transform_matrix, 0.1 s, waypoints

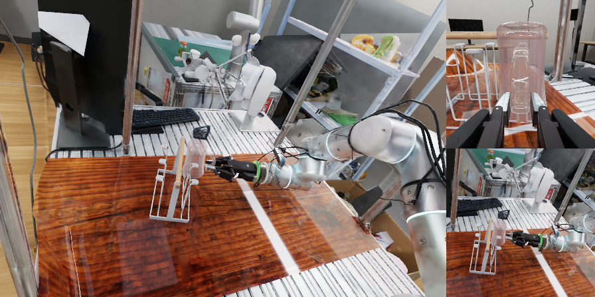R 691 46 109, 27 96 0, 96 -27 0, 24. Camera 48 438 734, 68 -46 -57, -36 -89 28
matrix: 0.001 0.963 0.270 0.691 -0.004 -0.270 0.963 0.046 1.000 -0.002 0.004 0.109; gripper: 0.024

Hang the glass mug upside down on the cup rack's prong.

matrix: -0.002 0.961 0.277 0.691 -0.010 -0.277 0.961 0.046 1.000 -0.001 0.010 0.103; gripper: 0.000
